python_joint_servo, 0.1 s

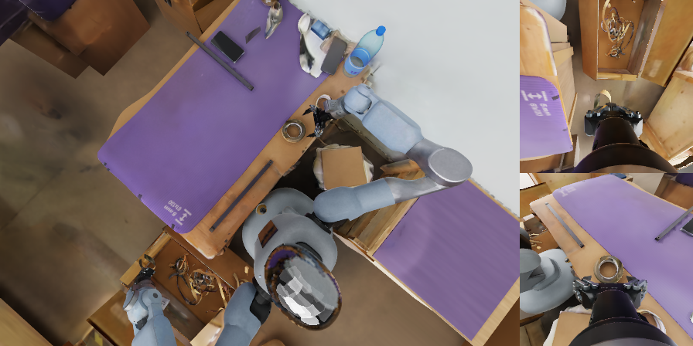R joints -7 -34 -42 109 53 -11 -59, 269 -466 715, 32 38 -87, 77 -64 0, 103. L joints 54 47 0 -122 48 -25 18, 388 497 743, 43 24 -87, -12 97 21, 3. Camera 229 -94 1739, 5 -6 -100, -75 -66 0
right.servo_j([-0.113, -0.588, -0.729, 1.907, 0.927, -0.189, -1.024])
right.gripper.move(0.103)
left.servo_j([0.939, 0.816, -0.007, -2.134, 0.838, -0.428, 0.319])
left.gripper.move(0.003)

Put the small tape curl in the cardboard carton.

left.servo_j([0.936, 0.764, 0.083, -2.058, 0.751, -0.379, 0.504])
left.gripper.move(0.000)
